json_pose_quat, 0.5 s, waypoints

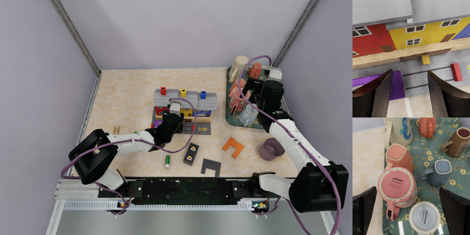R 401 -319 213, 92 -19 -33, -22 -97 -8, 89. L 318 51 80, 84 -23 -49, -24 -97 4, 48. Camera -110 21 863, 50 3 -87, 0 -100 -3
{"right": {"position": [0.401, -0.319, 0.213], "rotation": [0.032, 0.808, -0.116, 0.576], "gripper": 0.089}, "left": {"position": [0.318, 0.051, 0.080], "rotation": [0.078, 0.857, -0.093, 0.501], "gripper": 0.048}}

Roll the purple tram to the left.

{"left": {"position": [0.315, 0.026, 0.074], "rotation": [0.067, 0.868, -0.087, 0.483]}}
